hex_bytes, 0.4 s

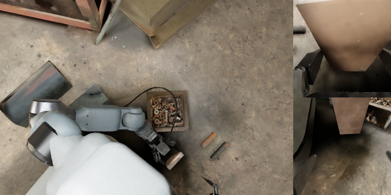R 215 1315 -167, -59 50 64, 73 -2 69, 100. L 122 1337 -54, 60 54 -59, -70 1 -71, 78. Camera 1455, 0 98 17, 100 0 0

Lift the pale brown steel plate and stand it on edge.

80080080080080080000371085C92D7F280880DA4B
